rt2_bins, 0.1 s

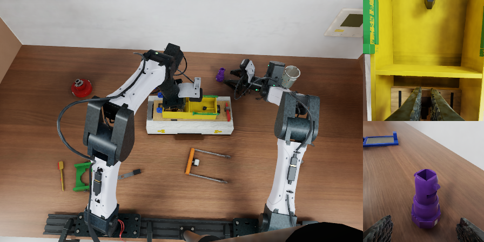R 586 -171 41, 45 86 -25, 89 -46 0, 56. L 397 31 110, -1 -35 -94, -100 -2 2, 7. Camera -32 33 836, 45 0 -89, 3 -100 2

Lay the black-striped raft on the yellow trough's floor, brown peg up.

0 128 128 128 128 128 128 95 129 128 128 128 128 129 255
